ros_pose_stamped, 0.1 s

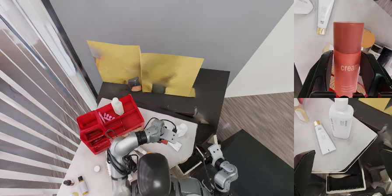R 176 -270 204, 73 35 -59, 43 -90 -1, 82. L 237 -49 223, -8 -14 -99, -89 46 1, 33. Camera 2 37 1120, 47 -3 -88, -6 -100 0
right_pose: {position: {x: 0.1756, y: -0.2701, z: 0.2037}, orientation: {x: -0.871, y: -0.192, z: -0.441, w: 0.104}}
right_gripper: {position: 0.0817}
left_pose: {position: {x: 0.2374, y: -0.0494, z: 0.2229}, orientation: {x: 0.516, y: -0.853, z: 0.040, w: 0.071}}
left_gripper: {position: 0.0328}

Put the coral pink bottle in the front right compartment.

right_pose: {position: {x: 0.1756, y: -0.2701, z: 0.2038}, orientation: {x: -0.871, y: -0.193, z: -0.441, w: 0.104}}
right_gripper: {position: 0.0818}
left_pose: {position: {x: 0.2737, y: -0.0190, z: 0.2292}, orientation: {x: 0.607, y: -0.791, z: 0.059, w: 0.049}}
left_gripper: {position: 0.0000}
